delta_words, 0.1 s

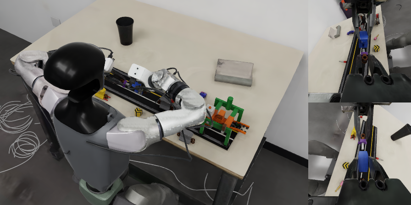R -59 798 824, -56 65 52, 36 -38 85, 22. L -119 802 852, 83 54 -13, -37 37 -85, 15. Camera 923, 0 73 68, 100 0 0

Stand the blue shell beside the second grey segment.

R right 0 close 22 L right 6 down 2 near 3 tipaway 0 close 15
